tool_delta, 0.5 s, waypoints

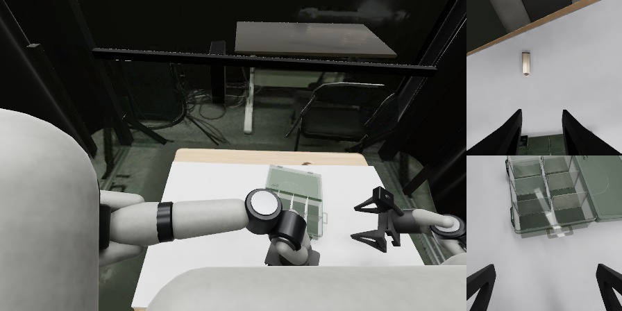R 346 582 306, -68 66 32, 43 0 90, 90. L 127 577 178, 0 100 1, -91 0 41, 38. Base. Camera 684, 1 72 69, 100 -1 0

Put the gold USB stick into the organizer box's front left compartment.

R500500500500500500499 L514481564500501503501 B500500500
